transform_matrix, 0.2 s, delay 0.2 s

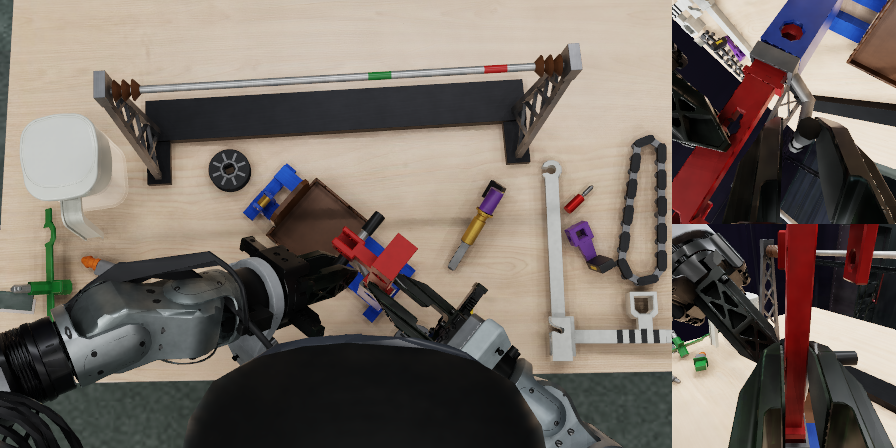R 180 -22 158, 62 78 10, 78 -62 0, 11. L 196 18 134, 32 -68 -66, 53 71 -47, 17. Camera 109 20 821, 18 0 -98, 2 -100 0
right matrix: -0.059 0.782 0.621 0.180 -0.081 -0.624 0.777 -0.022 0.995 -0.004 0.101 0.158; gripper: 0.011
left matrix: -0.788 0.526 0.320 0.196 0.196 0.707 -0.679 0.018 -0.584 -0.473 -0.660 0.134; gripper: 0.017

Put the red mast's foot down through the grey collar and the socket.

right matrix: -0.053 0.776 0.629 0.181 -0.076 -0.631 0.772 -0.021 0.996 -0.007 0.093 0.148; gripper: 0.000
left matrix: -0.787 0.527 0.320 0.196 0.197 0.707 -0.679 0.018 -0.585 -0.472 -0.660 0.134
